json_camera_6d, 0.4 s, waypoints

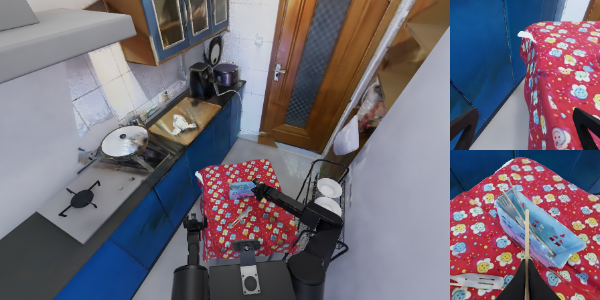R 182 265 1235, -54 4 84, 68 -58 46, 3. L -185 426 1206, -8 -38 92, 100 -7 5, 99. Camera 1253, -1 -70 -71
{"right": {"position": [0.182, 0.265, 1.235], "rotation": [-0.504, -0.816, -0.284, 0.677, -0.577, 0.457], "gripper": 0.003}, "left": {"position": [-0.185, 0.426, 1.206], "rotation": [-0.042, -0.924, -0.380, 0.996, -0.067, 0.054], "gripper": 0.099}}

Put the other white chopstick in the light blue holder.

{"right": {"position": [0.105, 0.180, 1.222], "rotation": [-0.272, -0.688, -0.673, 0.620, -0.660, 0.424], "gripper": 0.000}, "left": {"position": [-0.185, 0.423, 1.204], "rotation": [-0.042, -0.924, -0.381, 0.996, -0.068, 0.054], "gripper": 0.099}}
